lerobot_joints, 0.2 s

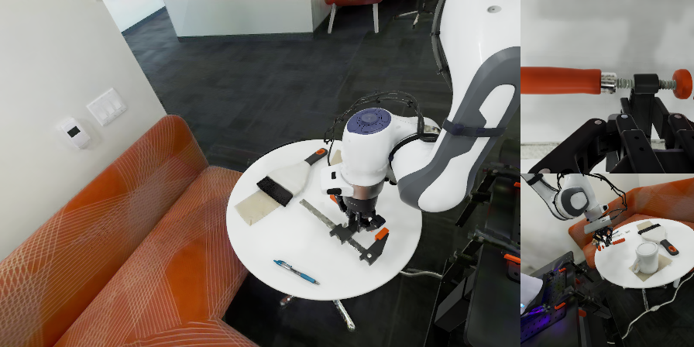R joints 10 33 5 -137 -15 169 -42, 454 143 72, 1 -1 -100, -94 35 -1, 25. Camera 354 528 718, 50 -48 -72, -82 -54 -20
{"j1.pos": 10.3, "j2.pos": 32.6, "j3.pos": 4.6, "j4.pos": -137.0, "j5.pos": -14.9, "j6.pos": 169.3, "j7.pos": -41.6, "grip.pos": 28}

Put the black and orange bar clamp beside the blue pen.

{"j1.pos": 7.2, "j2.pos": 39.0, "j3.pos": 8.8, "j4.pos": -125.7, "j5.pos": -18.2, "j6.pos": 163.6, "j7.pos": -52.8, "grip.pos": 0}
